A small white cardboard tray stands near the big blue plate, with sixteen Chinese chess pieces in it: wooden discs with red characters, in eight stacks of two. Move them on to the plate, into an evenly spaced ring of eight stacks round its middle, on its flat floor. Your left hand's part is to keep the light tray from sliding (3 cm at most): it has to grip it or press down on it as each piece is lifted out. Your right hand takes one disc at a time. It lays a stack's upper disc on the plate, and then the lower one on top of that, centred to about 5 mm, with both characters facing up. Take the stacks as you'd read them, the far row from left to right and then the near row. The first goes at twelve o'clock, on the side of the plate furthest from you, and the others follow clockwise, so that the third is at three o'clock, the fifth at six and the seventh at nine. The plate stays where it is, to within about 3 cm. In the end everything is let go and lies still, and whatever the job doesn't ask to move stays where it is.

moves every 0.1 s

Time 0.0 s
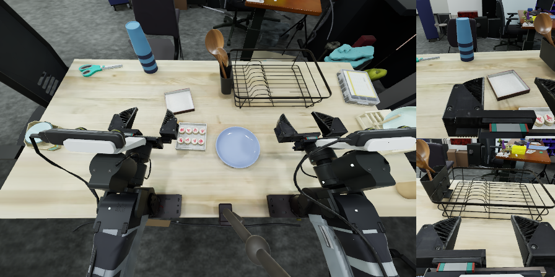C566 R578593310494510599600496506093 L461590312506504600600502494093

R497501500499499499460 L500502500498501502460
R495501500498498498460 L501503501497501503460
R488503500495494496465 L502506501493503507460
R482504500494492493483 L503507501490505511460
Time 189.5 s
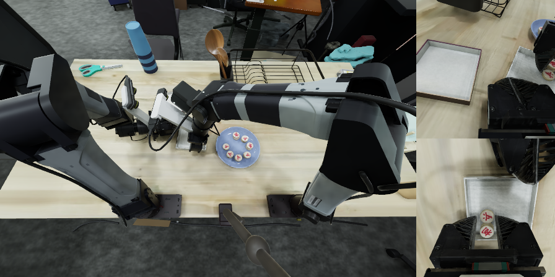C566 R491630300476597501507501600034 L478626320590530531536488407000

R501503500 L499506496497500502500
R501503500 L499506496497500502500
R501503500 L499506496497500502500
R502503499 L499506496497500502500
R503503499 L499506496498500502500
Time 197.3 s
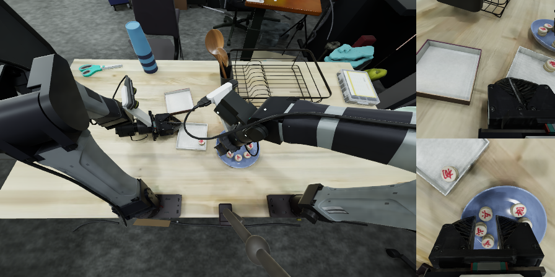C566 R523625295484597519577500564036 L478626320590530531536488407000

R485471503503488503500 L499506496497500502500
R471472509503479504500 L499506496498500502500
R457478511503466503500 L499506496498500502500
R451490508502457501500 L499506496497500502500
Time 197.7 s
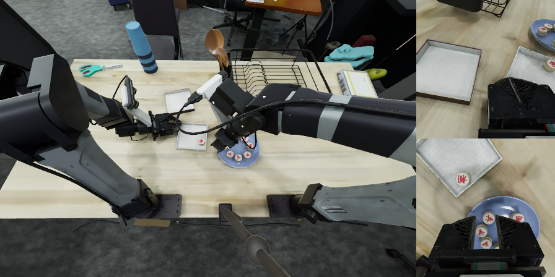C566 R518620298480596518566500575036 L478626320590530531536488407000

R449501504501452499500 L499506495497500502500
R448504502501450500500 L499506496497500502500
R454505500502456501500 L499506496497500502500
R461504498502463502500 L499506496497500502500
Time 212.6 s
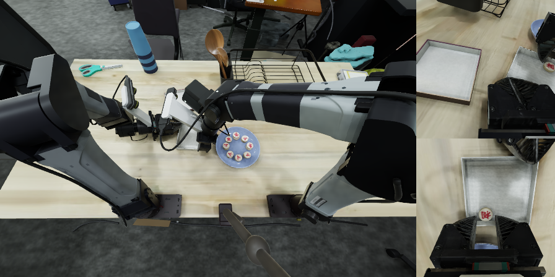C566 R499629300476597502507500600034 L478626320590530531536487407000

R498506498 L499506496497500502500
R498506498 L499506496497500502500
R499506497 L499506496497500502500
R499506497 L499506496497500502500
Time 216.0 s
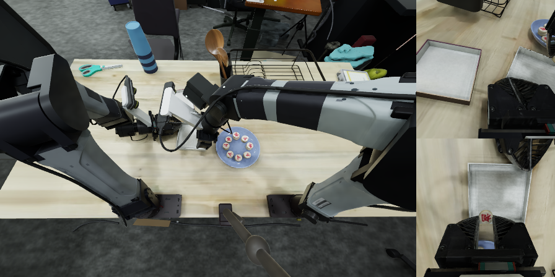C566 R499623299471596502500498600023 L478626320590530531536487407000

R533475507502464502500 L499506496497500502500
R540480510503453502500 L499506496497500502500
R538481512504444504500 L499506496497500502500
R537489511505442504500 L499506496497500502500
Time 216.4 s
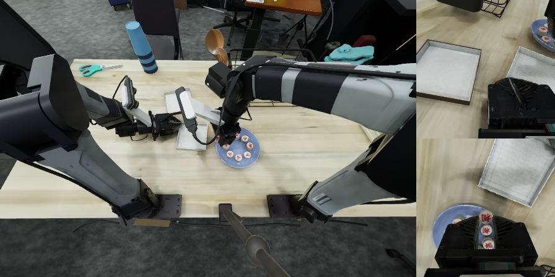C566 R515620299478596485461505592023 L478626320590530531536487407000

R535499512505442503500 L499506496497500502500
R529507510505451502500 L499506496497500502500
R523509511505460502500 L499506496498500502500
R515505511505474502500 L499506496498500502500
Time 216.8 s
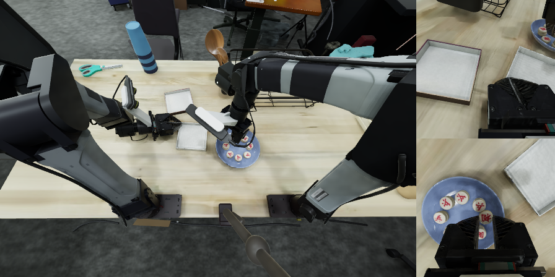C566 R523623299485596477425504566023 L478626320590530531536487407000

R511504510504484501500 L499506496497500502500
R508502508503492500500 L499506496497500502500
R507501507502496499500 L499506496497500502500
R507501507 L499506496497500502500
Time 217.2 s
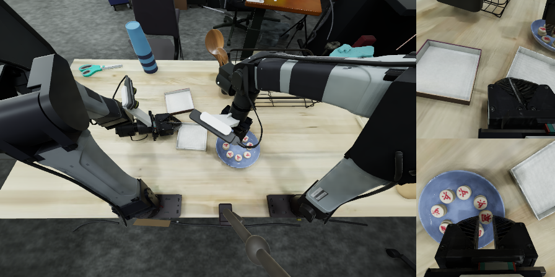C566 R524624300486596477419502558023 L478626320590530531536487407000

R507501507 L499506496497500502500
R507500507 L499506496497500502500
R507500507 L499506496497500502500
R505500506 L499506496497500502500
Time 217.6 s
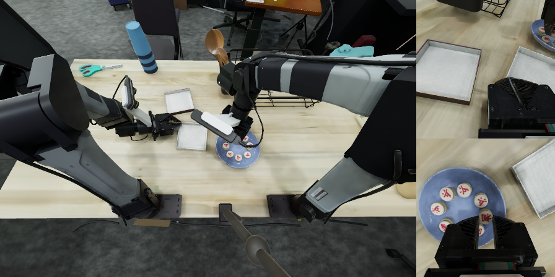C566 R525624301486596477418502558023 L478626320590530531536487407000

R503499504 L499506496497500502500
R501498503 L499506496497500502500
R500498502 L499506496498500502500
R499498502 L499506496498500502500
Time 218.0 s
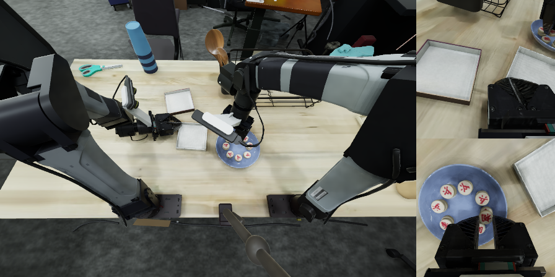C566 R526624301487597478418503558023 L478626320590530531536487407000

R499498502 L499506496497500502500
R499498501 L499506495497500502500
R499498501 L499506496497500502500
L499506496497500502500
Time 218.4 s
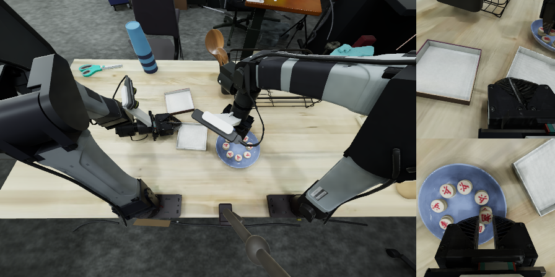C566 R526624301487597478418502558023 L478626320590530531536487407000

L499506496497500502500
L499506496497500502500
L499506496497500502500
R500503499 L499506496497500502500
R501505498 L499506496498500502500
R501509498 L499506496498500502500
R502512497 L499506496497500502500
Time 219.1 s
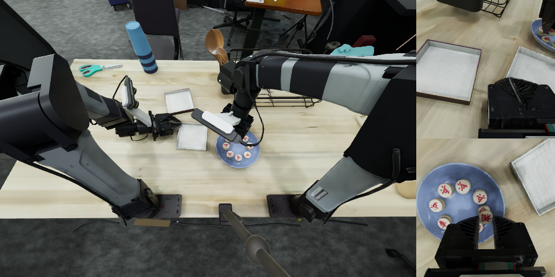C566 R525624302486597479418501558023 L478626320590530531536487407000

R503513495 L499506496497500502500
R505513493 L499506496497500502500
R505511493 L499506496497500502500
R504509493 L499506496497500502500
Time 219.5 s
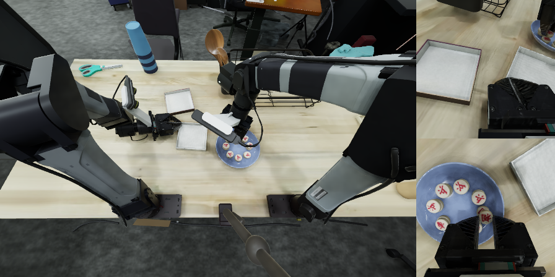C566 R525625302486597479418501558023 L478626320590530531536487407000

R504509493 L499506496497500502500
R504509494 L499506496497500502500
R504508494 L499506496497500502500
R504506495 L499506496497500502500
R502503497 L499506496498500502500
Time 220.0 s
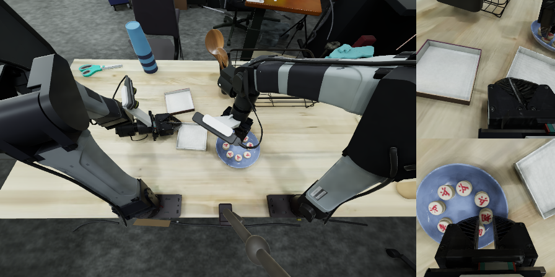C566 R526627301487597478418502558023 L478626320590530531536487407000

R501502499 L499506496498500502500
L499506496497500502500
L499506496497500502500
R500500499500500500514 L499506496497500502500
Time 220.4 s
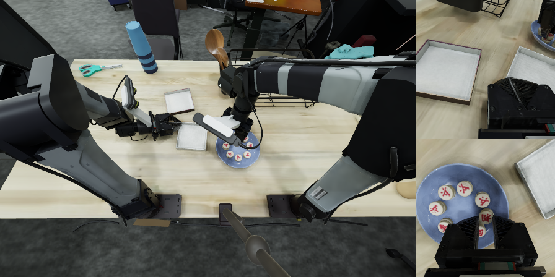C566 R526627301487597478418503558025 L478626320590530531536487407000

R500500499500500500514 L499506496497500502500
R499500500500500500510 L499506496497500502500
R499499500 L499506496497500502500
L499506496497500502500
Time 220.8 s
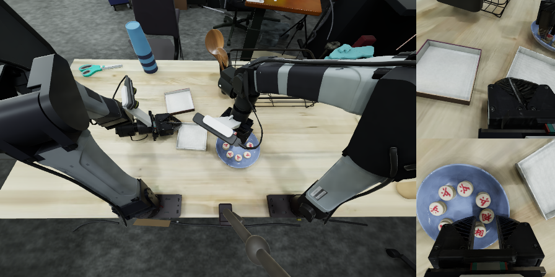C566 R526627301488597477418503558037 L478626320590530531536487407000

L499506496497500502500
R499480501503500503519 L499506496498500502500
R498460502506500505519 L499506496498500502500
R497448503507500505509 L498501498497500502500
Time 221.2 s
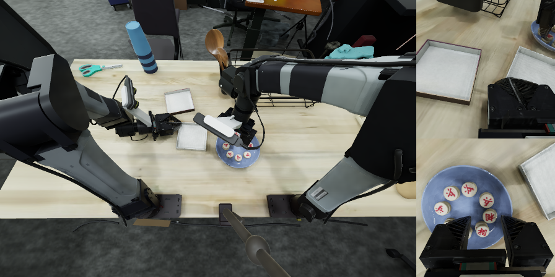C566 R527626299488596476418504558055 L478626320590530531536487407000

R494441508508500505500 L498497500497500502500
R496451515509504503500 L497488501498500502500
R501463517508509499500 L497479502
R508475520509515495500 L494476506503499504500
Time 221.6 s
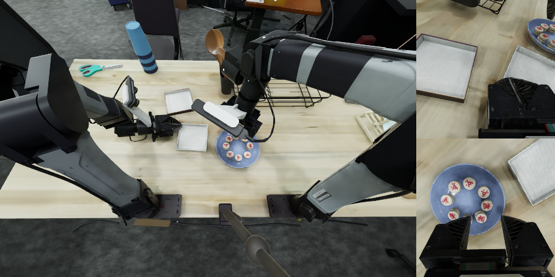C566 R527613302487597481420501560055 L478626318590534527535482408000

R512481525510521492500 L491473512508498503500
R513485523509520492500 L488470515511496501540
R511486521508518493500 L485467518512494498540
R508487515506513496500 L482467519512493497526
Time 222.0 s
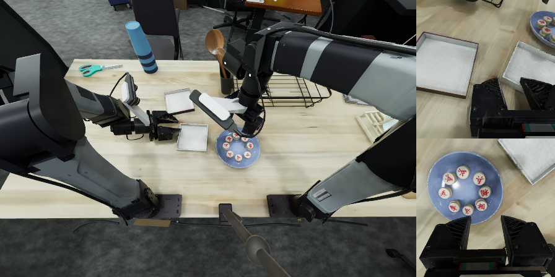C566 R530611307492599488432503573055 L476626318587540529537485408040

R504489510505508498500 L480467518511492496500
R502490507504505499500 L484469517511493496500
R501490506504503500500 L487469517512494496500
R500490506504502500500 L491470516511496496500
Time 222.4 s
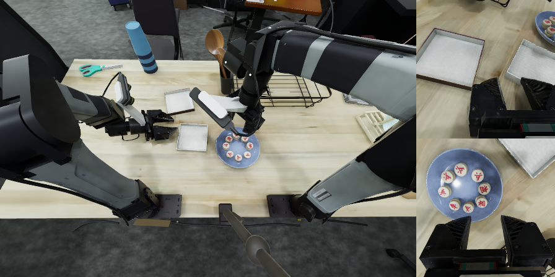C566 R531611307494599490435504576055 L472625319585541533541486410042

R500490506503502500500 L494471514510497495500
R499490505503501501500 L495471515510497495500
R499492503 L494471515511497495500
R500495501 L495471515511497495500
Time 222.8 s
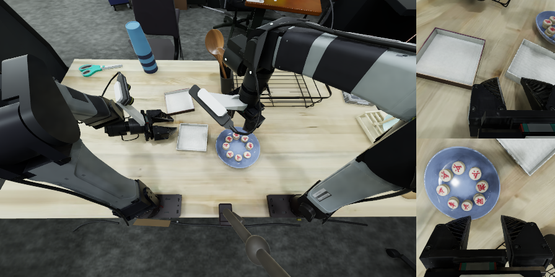C566 R531610309494599492436502577055 L471625319585541533542487410042

R500495501 L495471515511497495500
R500496501 L496473514510498495500
R500497500 L499478510507498494500
R500498500 L501486505505499495500
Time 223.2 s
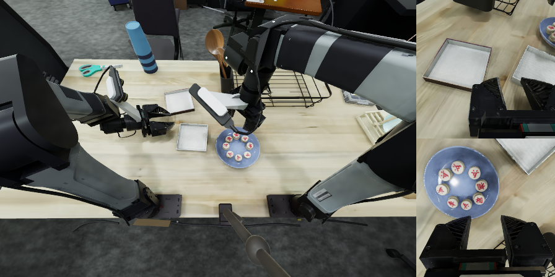C566 R531609309493599493436501577055 L470619322585537538543493410042

L502491502503500496500
L501495501501500497500
L501498500
hold
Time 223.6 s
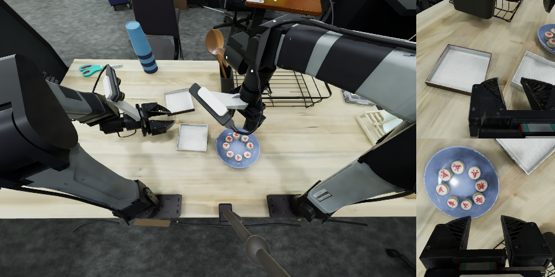C566 R531609309493599493436501577055 L470617323586533539543493410042

hold
L500502500
L500502500
L500502500
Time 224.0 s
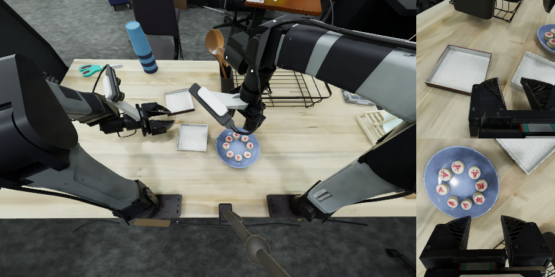C566 R531609309493599493436501577055 L470617323586533539543493410042

L500502500
L500502500
hold
L500502500
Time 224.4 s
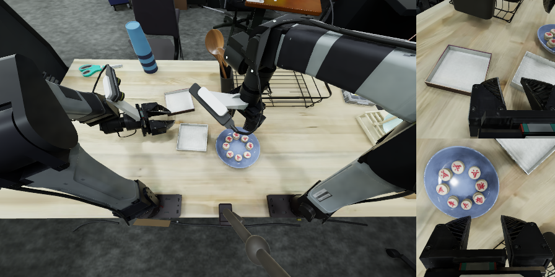C566 R531609309493599493436501577055 L470617323586533539543493410042

hold
L500502500
L500502500
L500502499
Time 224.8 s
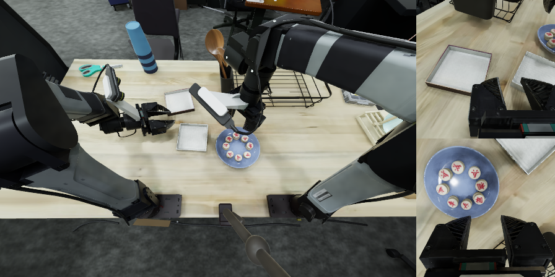C566 R531609309493599493436501577055 L470617323586533539543493410042

L500502499
L500502499
L500502499
done
